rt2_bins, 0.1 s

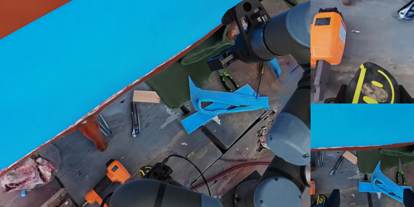R 374 -368 626, 46 -1 -89, -1 -100 0, 87. L 310 -74 41, 58 11 -81, 18 -98 -1, 71. Camera 153 0 1268, 30 -21 -93, -57 -82 0

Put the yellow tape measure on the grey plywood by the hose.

0 128 128 128 128 128 128 1 130 128 128 127 128 128 165
